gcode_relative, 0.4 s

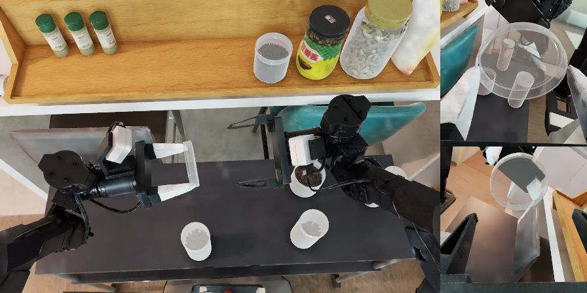R 274 -9 202, -18 98 -3, 85 17 50, 96. L 258 84 196, 20 -98 3, -95 -19 25, 78. Camera 6 15 776, 45 1 -89, 2 -100 -1

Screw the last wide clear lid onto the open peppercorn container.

T1 G91 G1 X-0.6 Y7.6 Z-1.0 A0.0 B0.0 C0.0 S96.6
T2 G91 G1 X0.0 Y0.2 Z0.2 A0.0 B0.0 C0.0 S37.7
